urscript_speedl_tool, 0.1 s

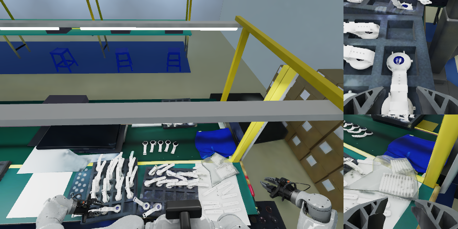R 551 905 357, -41 57 71, 85 -3 52, 32. L -424 1100 262, 73 68 10, 15 -1 -99, 34. Camera 1178, 1 71 71, 100 -1 0

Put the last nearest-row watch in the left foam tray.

speedl(in_tool([0.000, 0.000, 0.000, 0.00, 0.00, 0.00]), a=5) # right
rq_move(153) # right
speedl(in_tool([0.000, 0.000, 0.000, 0.00, 0.00, 0.00]), a=5) # left
rq_move(145) # left
